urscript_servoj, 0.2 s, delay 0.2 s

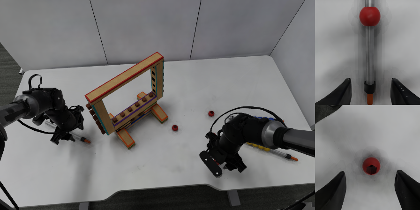R joints 30 92 -38 -2 42 -93, 196 -199 47, -1 0 -100, 83 55 -1, 53. L joints 2 106 -60 1 47 -65, 320 296 46, 0 1 -100, 89 -46 0, 42. Camera -3 8 704, 54 -2 -84, -5 -100 -1
servoj([0.5267, 1.5978, -0.6715, -0.0312, 0.7379, -1.6216]) # right
rq_move(119) # right
servoj([0.0286, 1.8574, -1.0396, 0.0192, 0.8241, -1.1362]) # left
rq_move(148) # left

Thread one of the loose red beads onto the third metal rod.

servoj([0.5319, 1.7047, -0.6176, -0.0419, 0.5708, -1.6052]) # right
rq_move(118) # right
servoj([0.0438, 1.9404, -0.9953, 0.0074, 0.6953, -1.1231]) # left
rq_move(151) # left
